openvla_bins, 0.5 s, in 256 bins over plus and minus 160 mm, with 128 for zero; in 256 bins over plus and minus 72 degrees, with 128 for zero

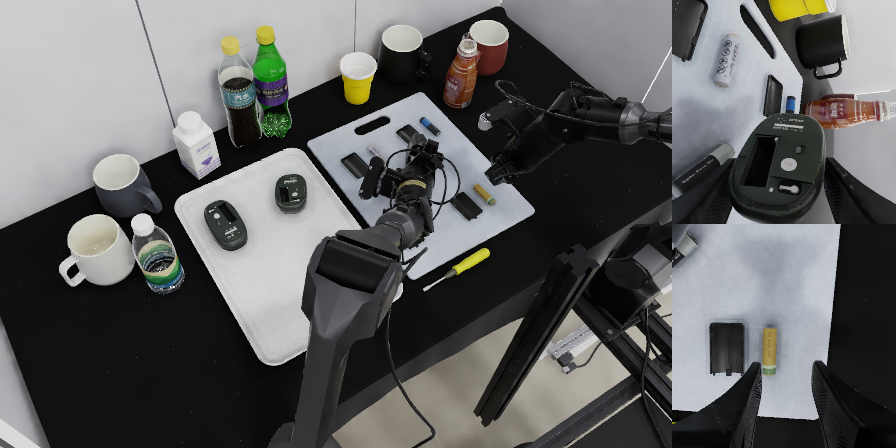R 292 -92 1119, -19 30 93, 82 -47 32, 35. L 149 -109 1143, 19 -49 85, 30 -80 -52, 60. Camera 952, 0 -56 -83

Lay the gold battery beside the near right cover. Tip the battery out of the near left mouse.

128 128 128 128 128 128 92 93 156 102 129 115 129 49
